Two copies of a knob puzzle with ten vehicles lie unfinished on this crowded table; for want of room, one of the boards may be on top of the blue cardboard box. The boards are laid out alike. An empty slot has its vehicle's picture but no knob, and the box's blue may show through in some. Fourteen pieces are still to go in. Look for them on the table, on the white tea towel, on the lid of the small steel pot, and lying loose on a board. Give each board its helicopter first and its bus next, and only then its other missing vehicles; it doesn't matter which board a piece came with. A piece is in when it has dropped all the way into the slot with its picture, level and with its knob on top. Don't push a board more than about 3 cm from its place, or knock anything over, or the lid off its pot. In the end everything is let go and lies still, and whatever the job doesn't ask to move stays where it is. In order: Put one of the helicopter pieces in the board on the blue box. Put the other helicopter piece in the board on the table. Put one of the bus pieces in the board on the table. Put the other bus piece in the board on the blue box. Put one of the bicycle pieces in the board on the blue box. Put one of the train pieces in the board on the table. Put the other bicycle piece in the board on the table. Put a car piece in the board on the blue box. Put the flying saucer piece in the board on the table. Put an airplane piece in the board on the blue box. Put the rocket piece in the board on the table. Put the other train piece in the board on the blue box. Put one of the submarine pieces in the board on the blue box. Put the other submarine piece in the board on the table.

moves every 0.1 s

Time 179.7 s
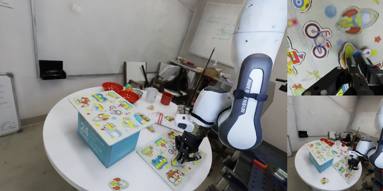C525 R569616355500600500550500413012e583449341

R498503502
R498503502
R499502501
R499502500
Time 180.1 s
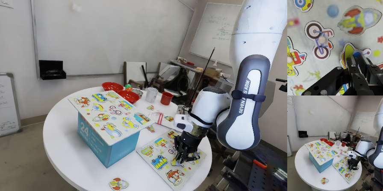C525 R568617356500600500550500413012e582450341

R499502500
R500502499
R500502499
hold
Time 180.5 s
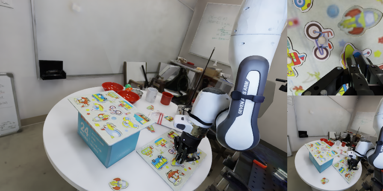C525 R569618356500600500550500413012e582450342

hold
hold
hold
hold
R500499500500499500519
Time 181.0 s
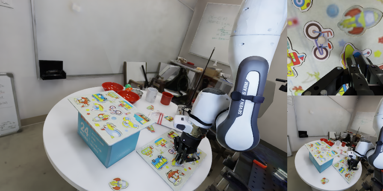C525 R568618355500600500550500413012e582451342

R500499500500499500519
R500499500500500500519
R500499500500500500509
hold
